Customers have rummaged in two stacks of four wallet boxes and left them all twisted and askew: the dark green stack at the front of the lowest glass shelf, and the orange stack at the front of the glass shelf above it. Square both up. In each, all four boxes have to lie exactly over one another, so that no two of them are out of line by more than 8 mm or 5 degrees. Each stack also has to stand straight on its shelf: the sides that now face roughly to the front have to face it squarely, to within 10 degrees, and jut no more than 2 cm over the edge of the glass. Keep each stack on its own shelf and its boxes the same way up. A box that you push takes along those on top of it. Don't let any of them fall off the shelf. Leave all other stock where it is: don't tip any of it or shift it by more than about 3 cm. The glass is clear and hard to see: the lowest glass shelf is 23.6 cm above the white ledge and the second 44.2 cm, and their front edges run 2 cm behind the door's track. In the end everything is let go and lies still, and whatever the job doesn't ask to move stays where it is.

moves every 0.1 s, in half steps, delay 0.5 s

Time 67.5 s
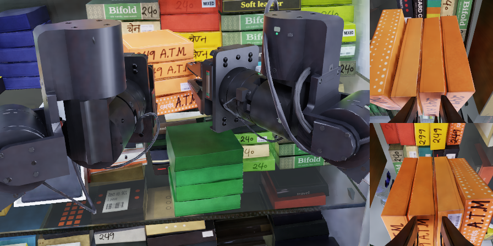C523 R501537385446499584498600500021 L484537379512502599500400502021

R498534532 L508526522
R490512533 L497506532
R482510523 L486506544
R476508510 L489510541
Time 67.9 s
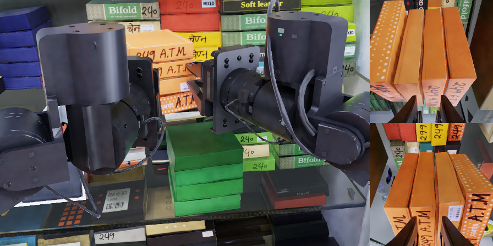C523 R502539383445499583498600500021 L486540377513503599501400502021

R476508508 L494512534
R479506506 L500516526499506504500
R479504504 L498516526497504506500
R479502506 L498518526497504506500
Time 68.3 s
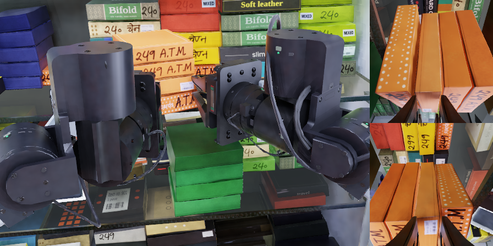C523 R502542387447500585499600500021 L484542380511502599500400502021

R481502507 L495518528497502506500
R480502509 L495518528497502506500
R480502509 L495520530497502506500
R485502516 L500520522497504506500
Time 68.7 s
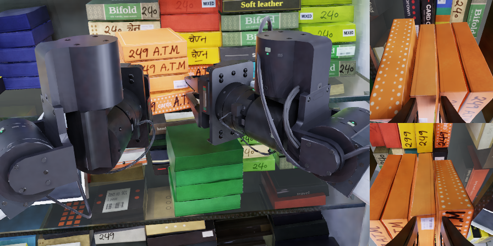C523 R500543388446500584499600499021 L481542385511501599499400502021

R490500521 L505520517497504506500
R495500519 L510520512497504506500
R493502515 L510520510497502506500
R496504511 L510520510497502506500
